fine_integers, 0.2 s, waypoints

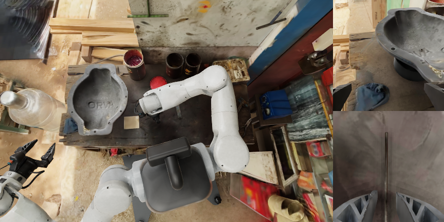R 313 5 18, 0 0 -100, 99 14 0, 19. L 248 512 278, 73 -39 -56, -47 -89 1, 80. Camera 42 12 1095, 25 -7 -97, -27 -96 0
31327,515,1829,20561,23752,-41,1894,24846,51167,27755,25108,-6145,13347,7960

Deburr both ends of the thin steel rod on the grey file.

31270,504,1641,20552,23772,-42,1759,24846,51167,27756,25108,-6145,13347,7960
